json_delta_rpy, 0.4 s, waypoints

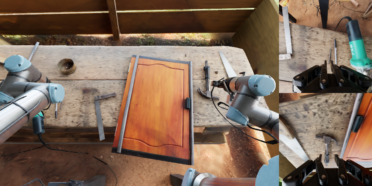R 554 -459 137, 49 -8 -87, 16 99 0, 49. L 513 466 81, 0 1 -100, -15 99 1, 17. Camera 173 1 820, 44 -2 -90, -1 -100 1

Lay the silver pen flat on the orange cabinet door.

{"right": {"position": {"x": 0.8, "y": -0.4, "z": 0.1}, "rotation": {"roll": 0.2, "pitch": -0.3, "yaw": 0.1}, "grip": 0.55}, "left": {"position": {"x": -3.4, "y": 42.1, "z": -6.0}, "rotation": {"roll": 0.0, "pitch": 0.0, "yaw": 1.5}, "grip": 0.20}}
